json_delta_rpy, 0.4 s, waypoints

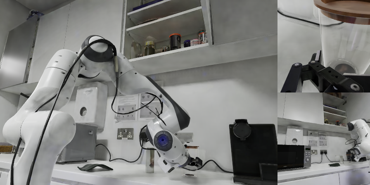R 597 -287 48, 95 2 -30, 3 -100 1, 88. Camera -355 -561 130, 83 49 27, 50 -86 4

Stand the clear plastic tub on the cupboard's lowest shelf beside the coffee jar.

{"arm": {"position": {"x": 5.6, "y": 0.6, "z": -2.1}, "rotation": {"roll": 0.2, "pitch": -1.0, "yaw": -0.3}, "grip": 0.99}}
